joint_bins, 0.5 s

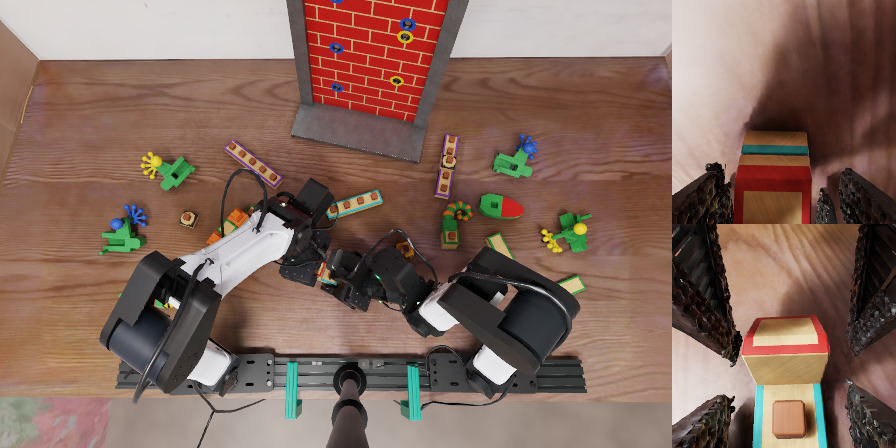R joints 48 102 15 54 -20 -12, 191 39 19, 28 80 -53, 94 -34 0, 54. L joints -35 94 51 -45 13 -105, 208 73 33, -7 -20 -98, 94 -33 0, 54. Camera 0 21 873, 34 1 -94, 0 -100 -1

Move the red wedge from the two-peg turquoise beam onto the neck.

127 128 128 127 126 127 146 128 128 128 128 128 128 146
